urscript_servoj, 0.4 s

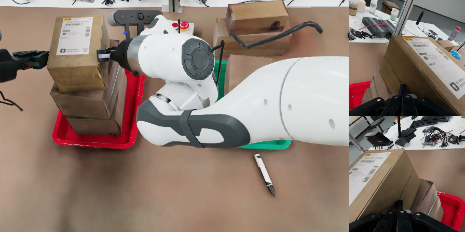R joints 68 38 -15 -97 13 188 29, 513 170 271, 55 61 -57, 46 -79 -40, 1. L joints -35 -12 16 -150 -126 152 118, 505 307 274, 63 -64 -43, -50 -77 40, 0. Camera -8 -3 860, 49 0 -87, 0 -100 0
servoj([1.1849, 0.6643, -0.2573, -1.6875, 0.2247, 3.2873, 0.5004]) # right
rq_move(252) # right
servoj([-0.6121, -0.2170, 0.2790, -2.6133, -2.2058, 2.6531, 2.0678]) # left
rq_move(255) # left

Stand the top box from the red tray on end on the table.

servoj([1.2206, 0.6183, -0.2907, -1.6690, 0.2258, 3.2253, 0.5048]) # right
rq_move(253) # right
servoj([-0.6457, -0.2963, 0.2719, -2.6019, -2.1068, 2.7079, 1.9444]) # left
rq_move(253) # left
